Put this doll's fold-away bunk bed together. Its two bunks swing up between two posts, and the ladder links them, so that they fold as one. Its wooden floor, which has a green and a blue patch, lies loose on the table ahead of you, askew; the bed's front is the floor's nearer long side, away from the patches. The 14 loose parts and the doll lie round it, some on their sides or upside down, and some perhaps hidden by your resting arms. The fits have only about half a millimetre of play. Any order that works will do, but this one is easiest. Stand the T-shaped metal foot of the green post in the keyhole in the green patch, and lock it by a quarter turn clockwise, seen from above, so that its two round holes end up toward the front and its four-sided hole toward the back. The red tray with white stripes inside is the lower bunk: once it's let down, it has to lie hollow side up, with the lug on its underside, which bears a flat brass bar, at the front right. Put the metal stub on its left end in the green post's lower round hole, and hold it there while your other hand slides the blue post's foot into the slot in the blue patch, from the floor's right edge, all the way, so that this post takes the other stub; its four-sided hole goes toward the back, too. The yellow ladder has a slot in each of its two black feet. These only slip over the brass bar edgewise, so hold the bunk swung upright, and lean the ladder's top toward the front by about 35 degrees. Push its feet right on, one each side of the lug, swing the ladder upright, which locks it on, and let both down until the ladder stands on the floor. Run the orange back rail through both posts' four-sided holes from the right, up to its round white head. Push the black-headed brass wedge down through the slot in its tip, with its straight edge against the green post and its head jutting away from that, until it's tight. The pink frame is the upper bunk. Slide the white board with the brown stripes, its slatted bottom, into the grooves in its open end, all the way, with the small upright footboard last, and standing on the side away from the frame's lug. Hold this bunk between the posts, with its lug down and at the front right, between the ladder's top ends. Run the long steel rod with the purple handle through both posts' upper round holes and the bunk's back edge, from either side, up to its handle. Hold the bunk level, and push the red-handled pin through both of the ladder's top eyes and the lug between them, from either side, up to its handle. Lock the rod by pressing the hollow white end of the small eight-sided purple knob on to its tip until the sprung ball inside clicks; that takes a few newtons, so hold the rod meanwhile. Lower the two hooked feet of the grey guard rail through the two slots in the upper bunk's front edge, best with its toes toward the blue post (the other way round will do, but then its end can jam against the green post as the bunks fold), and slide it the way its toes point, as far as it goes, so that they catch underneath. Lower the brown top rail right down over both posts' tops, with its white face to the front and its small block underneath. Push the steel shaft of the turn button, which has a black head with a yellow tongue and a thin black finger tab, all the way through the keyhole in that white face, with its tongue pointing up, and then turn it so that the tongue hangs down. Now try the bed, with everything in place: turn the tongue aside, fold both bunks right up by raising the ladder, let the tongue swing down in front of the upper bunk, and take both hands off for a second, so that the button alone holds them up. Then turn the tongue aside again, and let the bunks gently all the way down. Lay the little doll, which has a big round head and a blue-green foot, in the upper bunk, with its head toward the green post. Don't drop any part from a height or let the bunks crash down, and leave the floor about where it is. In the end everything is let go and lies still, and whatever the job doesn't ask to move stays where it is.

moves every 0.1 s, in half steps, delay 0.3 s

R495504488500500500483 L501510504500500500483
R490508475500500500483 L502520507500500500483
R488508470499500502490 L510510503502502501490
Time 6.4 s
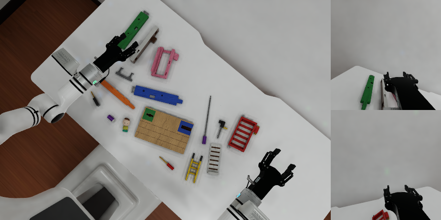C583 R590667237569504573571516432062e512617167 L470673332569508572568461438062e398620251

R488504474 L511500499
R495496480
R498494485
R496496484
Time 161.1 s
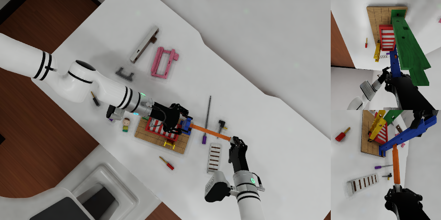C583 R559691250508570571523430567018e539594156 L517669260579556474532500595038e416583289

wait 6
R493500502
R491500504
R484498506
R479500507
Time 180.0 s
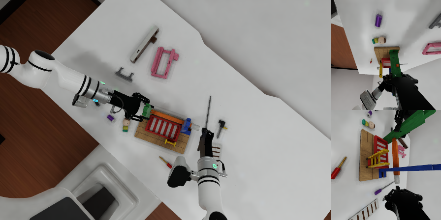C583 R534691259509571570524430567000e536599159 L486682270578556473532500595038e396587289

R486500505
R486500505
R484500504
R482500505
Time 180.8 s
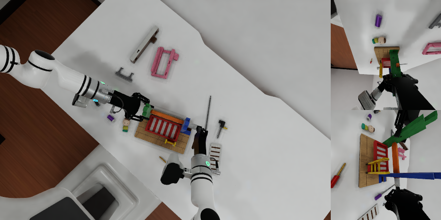C583 R529691261509570570524430567000e534600161 L486682270578556473532500595038e396587289

R494500500
R494500500
R494500500
R494498500
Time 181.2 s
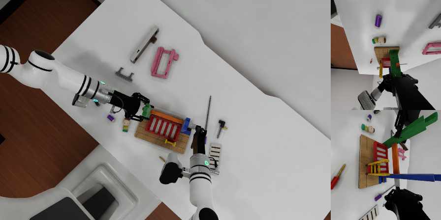C583 R528691261509570570524430567000e534601161 L486682270578556473532500595038e396587289

R496498501
R496500501
R496500501
R496500501
R496500501
R496500501
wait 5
L500500500500500500514
L500500500500500500507
L501500498498500499505
R504500499
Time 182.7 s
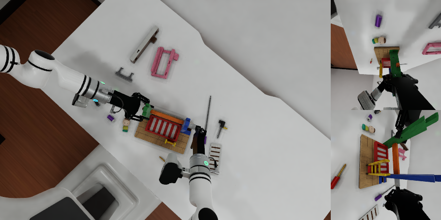C583 R528691261509571570523430567000e534601161 L486682270578556473532500595038e396587289

R504500499
R504500499
R516500496 L484488504500500500504
R525500490 L466474511
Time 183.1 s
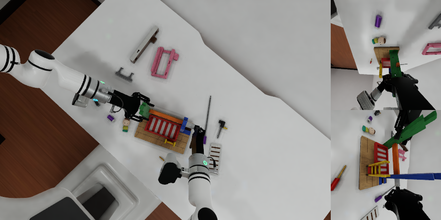C583 R527691261508570571524430567000e534600161 L486682271578556473532500595045e396586289

R534498482498502501500 L442476522509500505500
R542496476497506503500 L429480524516502511500
R536496483 L449488519510502509500
R528492474496508505500 L462502517518504511500
R525486461492512512500 L460514510526506518500
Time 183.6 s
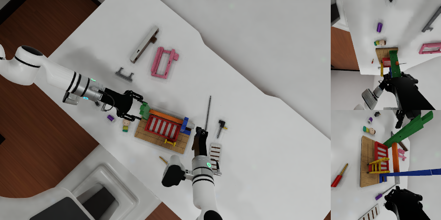C583 R530691259506571570525431568000e536598160 L479677272577558474534497594048e391581291

R531482455491512512500 L458516509527506522495
R532478459492512512500 L458520509527506524495
R528480458492514512500 L463518507526506526495
R526480457492514512500 L462520504524506525500
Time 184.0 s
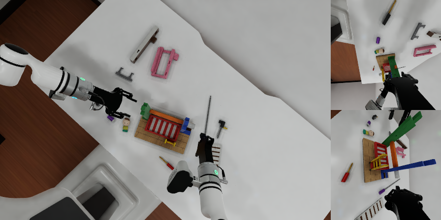C583 R532689253504574567534435568000e540593157 L470678274569569480539487591048e385574292

R526480457493514511500 L464518505524508525500
R529480456493514511500 L464520505524508527500
R527480455491514512500 L473516501522508527500
R528480458491514512500 L475514499522508527500e558498514
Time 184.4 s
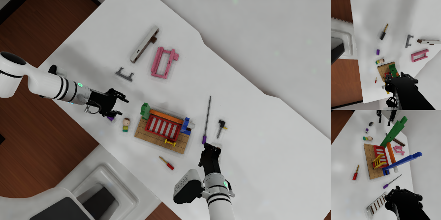C583 R535685245501577563547444568000e544583154 L463682275555583492547478585043e384572292

R527478462493514511500 L475514499519510528494e573498514
R528478460493514511500 L479512502519514528494
R526480457491514510500 L477514502519512528495
R528478460492514508500 L474516497519512530500
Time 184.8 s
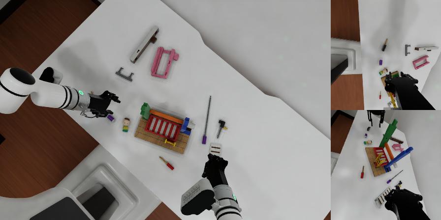C583 R537681236498581559560454566000e547574152 L455686276536593504556475579041e392572293

R525478461492514508500 L474516497517512529500
R525478461491514510500 L473516499517512529500
R525480469494512507500 L471518500514514531495
R523482477495510505500 L471518498512516530495
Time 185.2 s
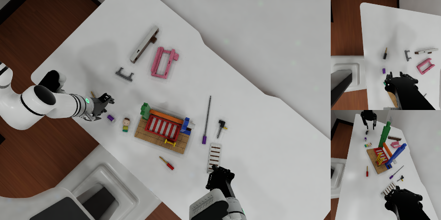C583 R539677228496584554570464562000e548564151 L449689277516598515568478570036e407574293

R517488476495510505500 L471520500512514530495
R519486484498508501500 L467522499512516532500
R515492490 L475526501508512525500
R514498495 L482526504504508516500
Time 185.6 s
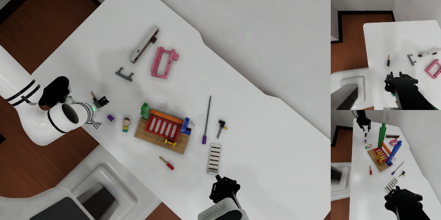C583 R541674221494586550577472558000e549556152 L442693278495597525578488561031e422578289

R511500499 L484522504503506511500
R511500499 L485518502502504509500
R511500499 L491512502
R511500499 L493510502
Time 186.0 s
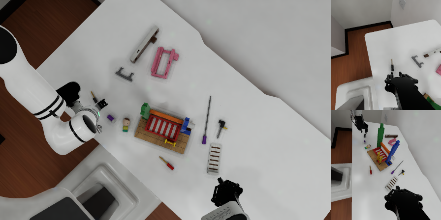C583 R542673220494586550578474556000e548554151 L437697279482593531584498554029e430583284

R509500498 L494514500
R506500500 L493516502
R504500499 L495516503
L495516503
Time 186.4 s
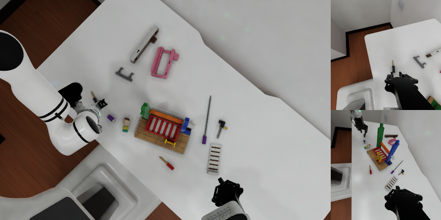C583 R542673220494587550579473556000e548554151 L435700280480593532585500553029e431585283

L496512501
L497506497
hold
hold
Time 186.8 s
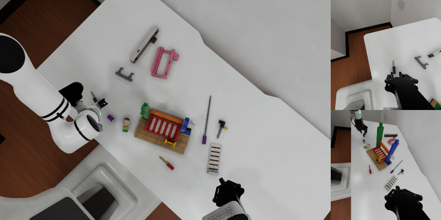C583 R543673220495587550579473556000e548554151 L435702281480593532585500553029e430586282

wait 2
L497510503502500501500
L494520507
L495516503
L496512501500502500492
L497514503500502500492
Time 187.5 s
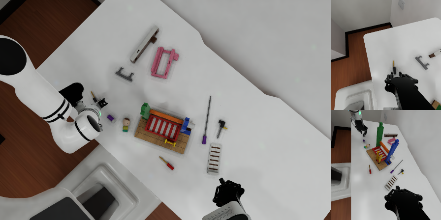C583 R543673219495587550579473556000e548554151 L434704281480592533585500553029e430587282

L497514503498500499495
L497514503
L495514505
L497508503
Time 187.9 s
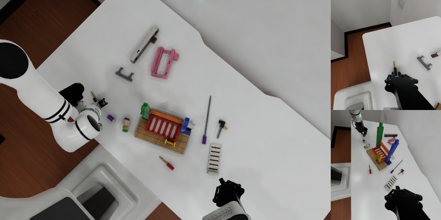C583 R543673219495587550579473556000e548554151 L434707282480592533585500552022e429589281

L500506500
L500504500
L498504499500500500493
L498502499500500500493
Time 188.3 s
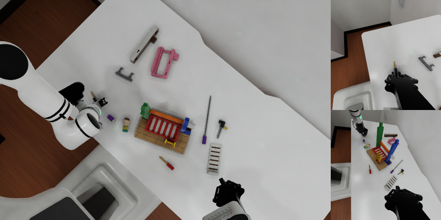C583 R543673219495587550579473556000e548554151 L433709283481593532585500552022e429590281

L498502499500500500481
L498504499500500500485
L498502499500500500490
L500502500500500500490
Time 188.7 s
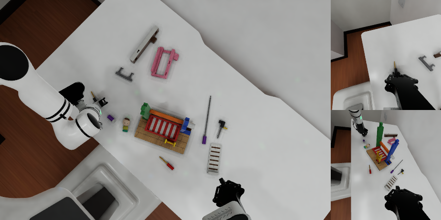C583 R543673219495587550579473556000e548554151 L433709283481593533585500552013e429591280

L498502499500498500490
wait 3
L500480500
L498456499
L513430506500496492490
L523418506498492483490
L531434508495488474490
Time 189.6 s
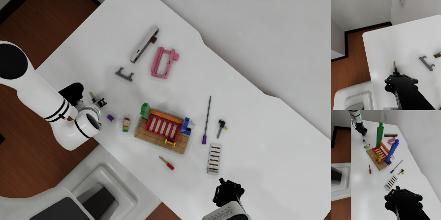C583 R543673219495587550579473556000e548554151 L433707282480593532585500553011e428589282

L535456508494486469490
L532470503490484468490
L531476500488486468490
L526476503486486467490
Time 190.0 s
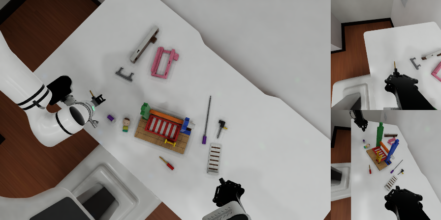C583 R543673219495587550579473556000e548554151 L438694282492596528580490558011e422578289

L525478501484488469490
L524480502484488469490
L524480502484488469490
L520480501484490469490
